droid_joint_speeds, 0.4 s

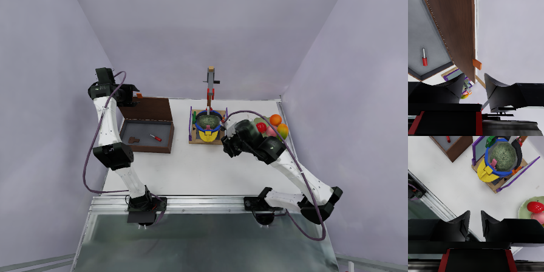R joints 44 66 76 -54 0 0, 212 -99 272, 50 50 -71, 71 -71 0, 32. L joints 14 112 130 -68 11 -77, 484 363 310, 65 -3 -76, 76 -3 65, 54. Camera -132 25 973, 50 -2 -87, -1 -100 2

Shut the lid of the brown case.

[0.01, 0.00, 0.00, 0.00, 0.01, 0.01, 0.65, -0.02, 0.05, -0.05, 0.11, -0.01, -0.01, 0.42]
